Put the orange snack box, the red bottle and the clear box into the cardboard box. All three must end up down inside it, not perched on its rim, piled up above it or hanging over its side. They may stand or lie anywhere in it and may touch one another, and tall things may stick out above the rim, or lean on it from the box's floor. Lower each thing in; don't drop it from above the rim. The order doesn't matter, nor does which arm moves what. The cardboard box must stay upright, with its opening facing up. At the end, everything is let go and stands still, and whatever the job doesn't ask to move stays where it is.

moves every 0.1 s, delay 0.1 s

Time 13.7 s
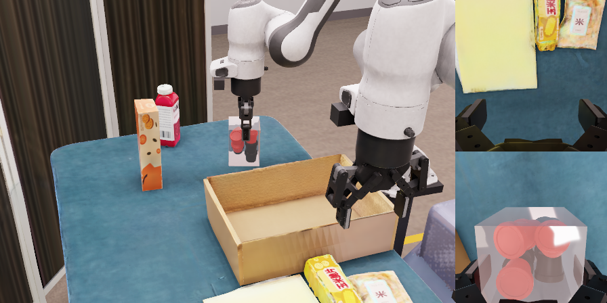C530 R510667561500600497500503600076e604534570 L554624413500600501596500529085e668541444

R499500506504499500490
R499500505503499500490
R499500504
R499501503
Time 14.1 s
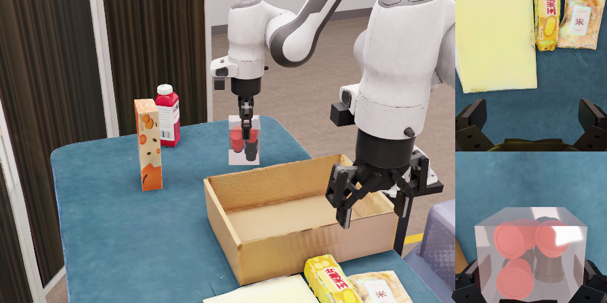C530 R510667562500600499499501600076e604534570 L554624413500600501596500529085e668541444

R499501502
hold
hold
hold
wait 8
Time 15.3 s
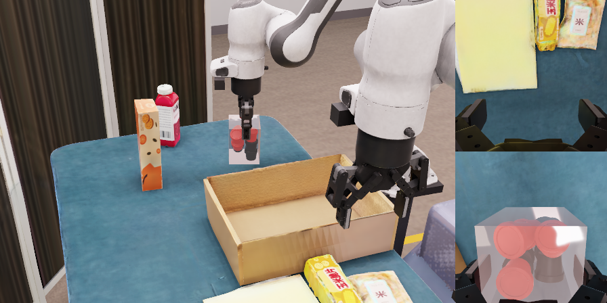C530 R510667563500600500499500600076e604534570 L554624413500600501596500529085e668541444

hold
R498500500
R498499500
hold
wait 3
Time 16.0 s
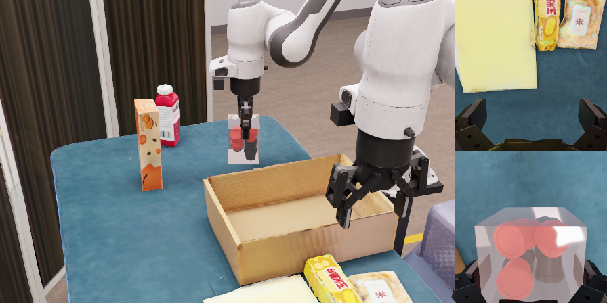C530 R510667563500600500499500600076e603534569 L554624413500600501596500529085e668541444

hold
R501486495500505500490
R501472491500509500490
R502460481500516500490
R504450472499521502490
R508450466497524503490
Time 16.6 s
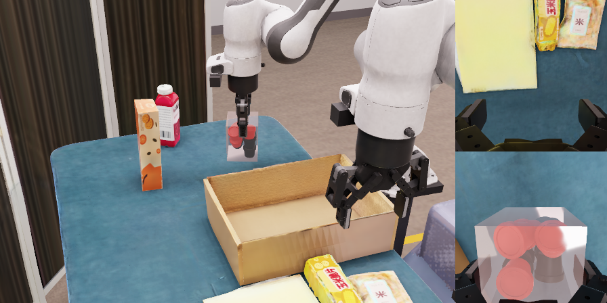C530 R508661559502600504511495599076e606534569 L554624413500600501596500529085e668541444

R511453463496526503490
R513459463495527503490
R513464464495527502490
R513469464495527502490
